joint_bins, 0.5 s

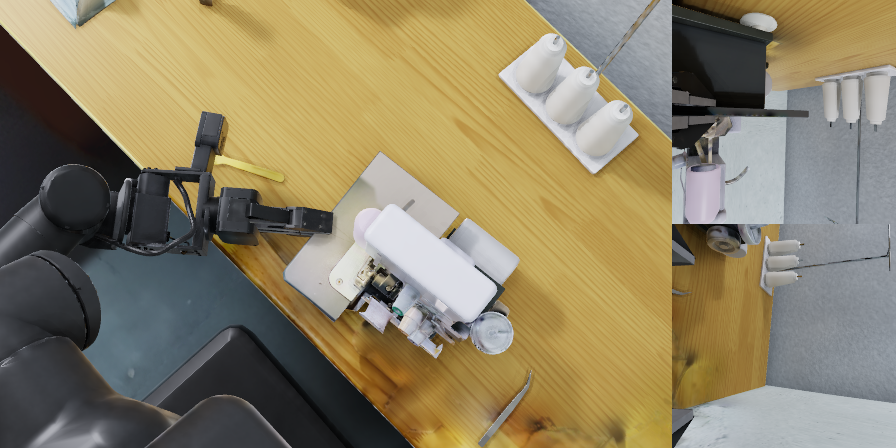R joints 69 -9 -7 -149 -8 2 4, 252 -226 169, 95 15 -28, 16 -99 2, 107. L joints 35 20 20 -111 99 55 -22, 292 189 102, 68 -73 0, 0 1 100, 8. Camera 165 18 1053, 15 16 -98, 74 -67 0

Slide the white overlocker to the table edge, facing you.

128 128 128 128 128 128 128 255 136 133 129 109 138 119 148 0
